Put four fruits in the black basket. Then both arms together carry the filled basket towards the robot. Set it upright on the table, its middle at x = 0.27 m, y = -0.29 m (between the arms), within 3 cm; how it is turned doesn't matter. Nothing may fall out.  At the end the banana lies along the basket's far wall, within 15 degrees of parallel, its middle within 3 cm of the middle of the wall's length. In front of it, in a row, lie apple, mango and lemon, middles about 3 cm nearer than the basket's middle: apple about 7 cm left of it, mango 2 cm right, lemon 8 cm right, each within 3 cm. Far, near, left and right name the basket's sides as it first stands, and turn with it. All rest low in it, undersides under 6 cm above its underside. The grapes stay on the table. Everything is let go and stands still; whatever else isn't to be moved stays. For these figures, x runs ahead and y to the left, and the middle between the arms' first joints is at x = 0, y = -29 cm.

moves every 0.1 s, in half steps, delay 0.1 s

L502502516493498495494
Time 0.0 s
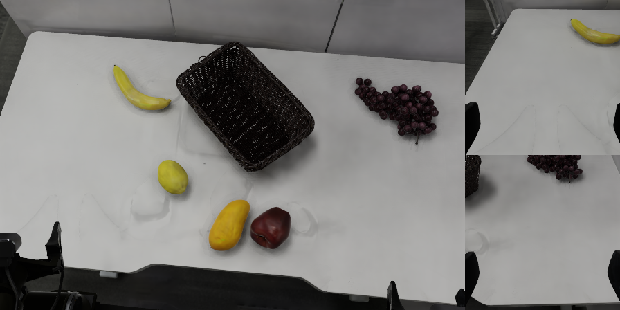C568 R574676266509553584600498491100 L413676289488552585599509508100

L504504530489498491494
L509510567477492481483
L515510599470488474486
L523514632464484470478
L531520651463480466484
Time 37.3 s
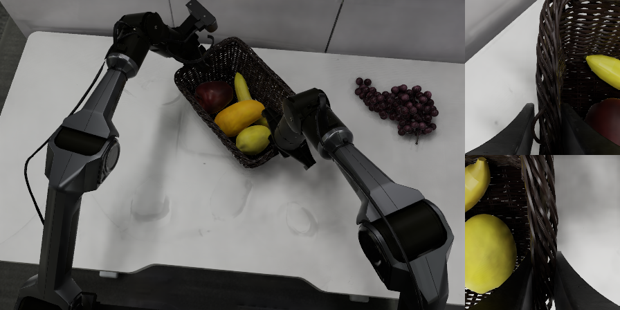C568 R523712339492599509562512422015 L481711395542587526564491424018

R502482498 L507478493
R502484498 L507480491
R502484498 L507480493
R502484498 L507480493
R502484500 L507480493
R500488502 L505484495
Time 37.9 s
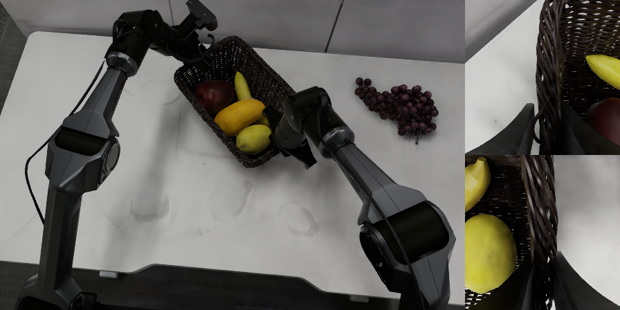C568 R523711339492599509562511422015 L481710395542587525564491424018

R499492504 L504484498
R499496504 L502488500
R499498504 L502492500
L504494499
L504496499
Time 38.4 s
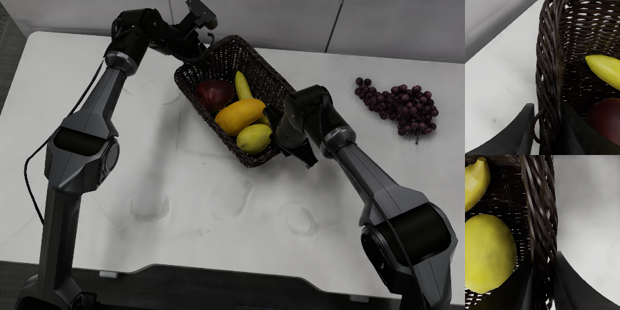C568 R523709338492599509562511422015 L482709394543587525564490424018

L502498500
L504498499
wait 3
R498502488 L502498488
R497500476 L501500476
R496502452 L500502450
R494502434 L500504434
R491502414 L502504417
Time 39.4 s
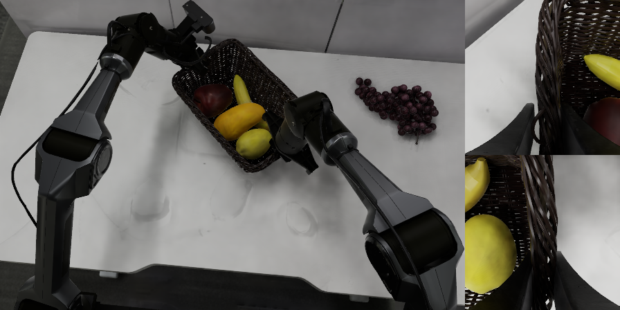C568 R523709334492599509563512423014 L480708389543587524565489424018

R492502404 L502504407
R491504400498502500490 L502506401
R491504398 L502508401
R491504398 L502508401
R489506397 L501508399
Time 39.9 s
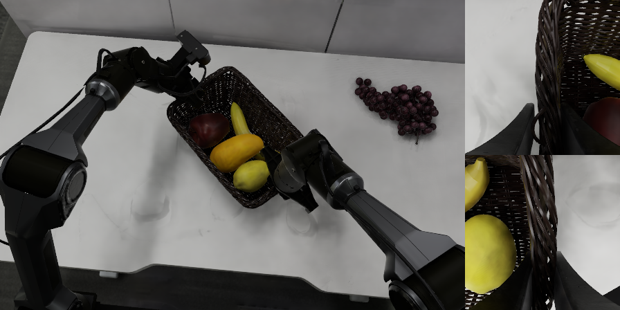C568 R522708314493599509563511423014 L479707369544587524565489425018

R489508399 L502510401
R489510399 L502514401
R490518406 L502522407
R491526412 L501528415
R492534438 L503538441
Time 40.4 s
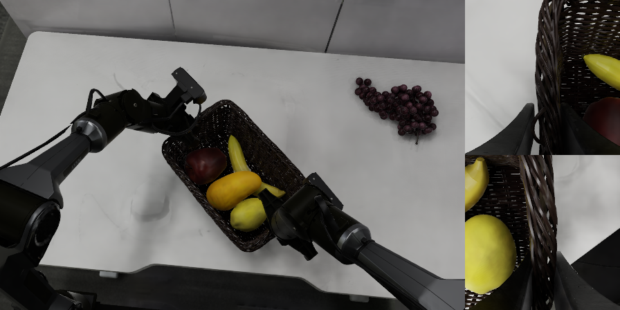C568 R521709294493599509562511423014 L478708349544586525564489424018

R493540463 L505542463
R494536483 L506538483
R495532493 L505534493
R494524499 L504528498
R494520499 L503526496
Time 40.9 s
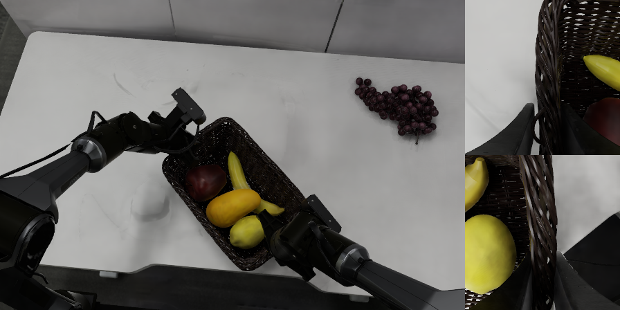C568 R520714288493599510562512422014 L478713343545585526564490424018

R494516497 L503524496
R496514497 L503524496497502504490
R496512497498498500533 L503522494497502504529
R496514497498498500533 L503522494497502504529
R499498494496500501525 L493508491497502504522
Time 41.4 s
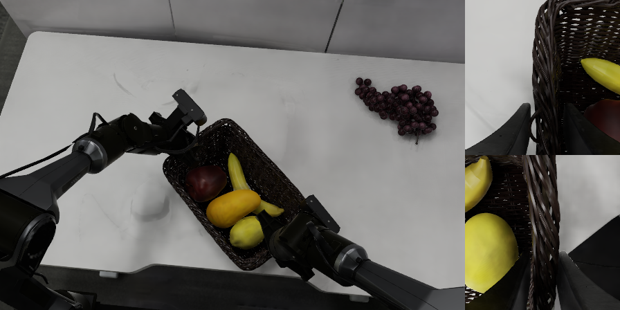C568 R519715288492599511563514423031 L479713343546585526563490423033

R509484489494504497505 L475496491497500506500
R520454485496504499500 L452468488501500506500
R532430482498504500500 L437446482502502504500
R550420480502504504500 L419440482506502503500
R562422480505504507500 L409444483508502501500
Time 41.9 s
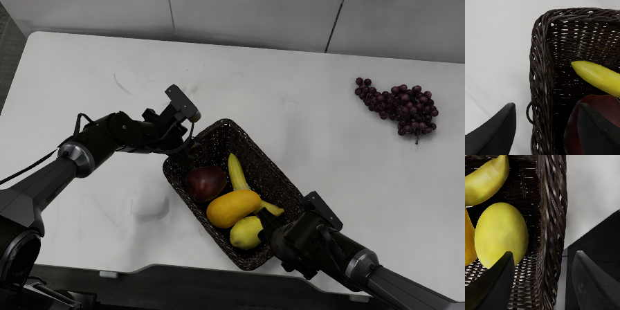C568 R520707288489598514564518425046 L476704341548583529563490423045

R562444484503504508540 L418464488508502501540
R558468483501504506540 L431482493508502501540
R542490483496504501539 L455502494504502501539
R528502482494504499520 L473514495501502504520
R518508484494504497508 L483518494499502504508
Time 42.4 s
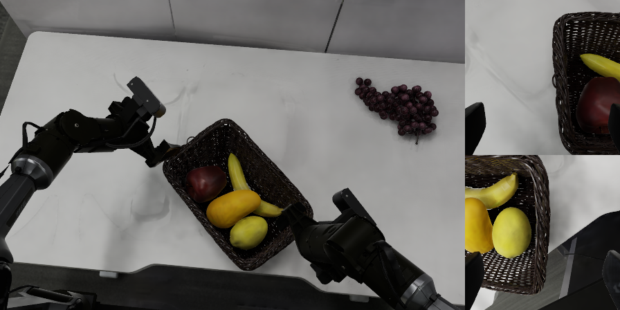C568 R528696287482596520563527427095 L464694340551579535563493423095

R514510486492506497500 L485520496497500506500
R514510486492506497500 L485520496497500506500
R514510486492506497500 L485522496497500506500
R511510489494504497500 L485520496497500506500
R507506493 L490516497
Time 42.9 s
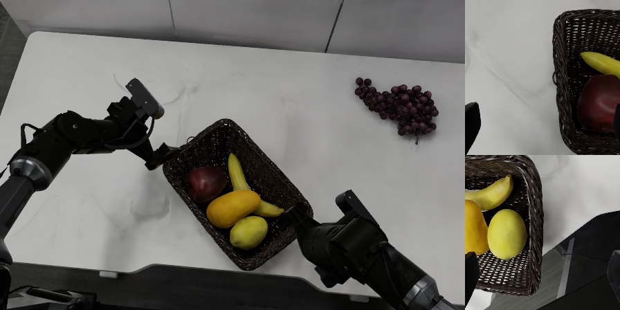C568 R529696286483597519562525426099 L464694340551579534563493423099

R504502498 L494510499
L498506500
L498506500
L500504500
hold
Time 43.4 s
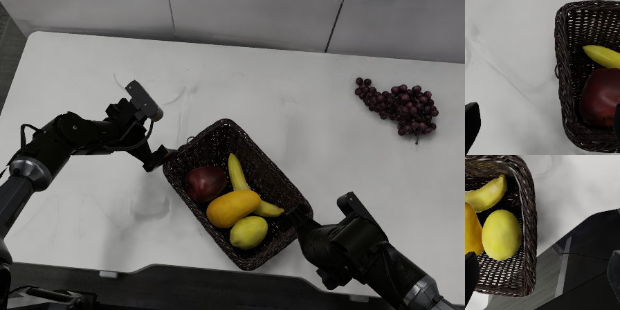C568 R530697286484597517562524425099 L463696339549580534563494422099

hold
hold
hold
hold
hold
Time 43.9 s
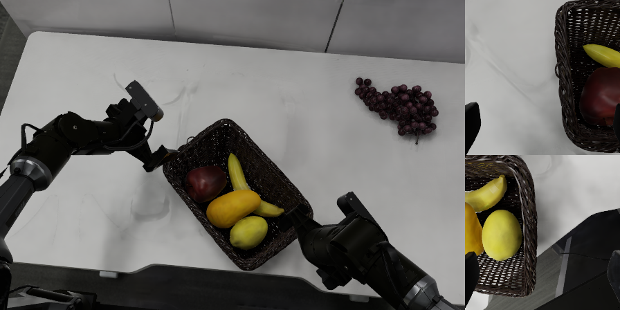C568 R530697286484597517562524425099 L463696339549580533563494422099

hold
hold
hold
hold
hold
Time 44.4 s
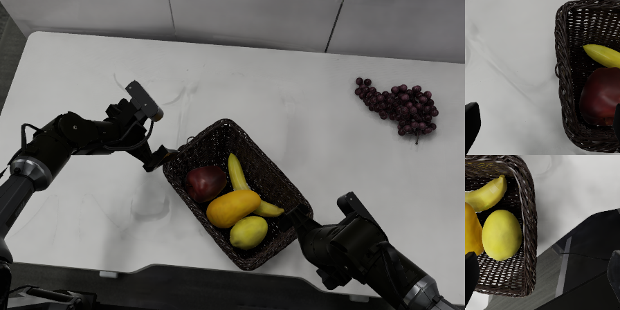C568 R530697286484597517562524425099 L463696339549580533563494422099

done
